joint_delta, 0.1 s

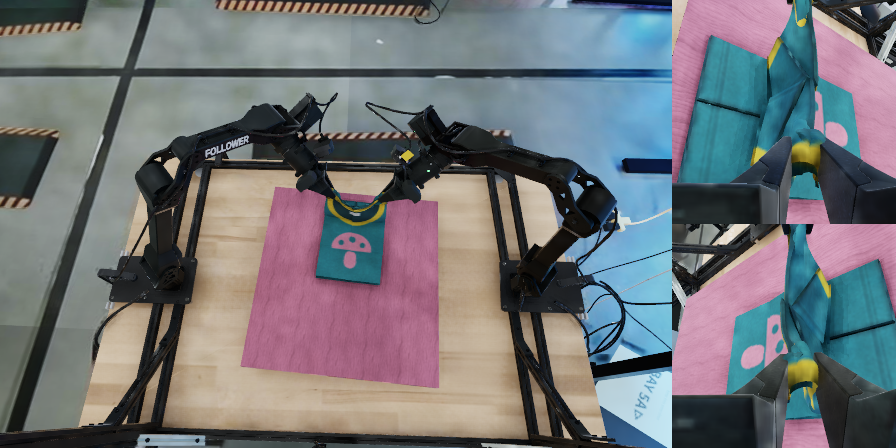R joints -41 96 73 -37 -49 -6, 156 -81 209, -34 75 -57, 81 -7 -59, 12. L joints 41 111 94 -54 53 21, 169 44 205, -48 -66 -58, -81 7 59, 12. Camera -304 27 1034, 43 0 -90, 2 -100 0

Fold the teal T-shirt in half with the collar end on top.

R478528502507465490488 L515536521485528513488
